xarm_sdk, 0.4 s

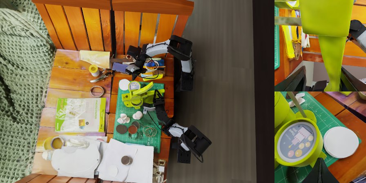R 354 -165 57, 28 74 -61, 84 -50 -23, 0. L 208 -63 140, 27 -95 -14, 10 -12 99, 48. Camera 298 251 1531, 2 -22 -98, -100 -9 0
right.set_servo_cartesian([354.4, -164.6, 57.5, -159.8, -49.2, 43.5])
right.set_gripper_position(0)
left.set_servo_cartesian([207.5, -62.8, 140.2, 98.3, 3.6, 16.2])
left.set_gripper_position(416)

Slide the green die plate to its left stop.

right.set_servo_cartesian([350.3, -154.4, 55.5, -159.4, -48.7, 44.7])
left.set_servo_cartesian([208.0, -63.3, 135.6, 99.0, 3.8, 16.7])
left.set_gripper_position(258)
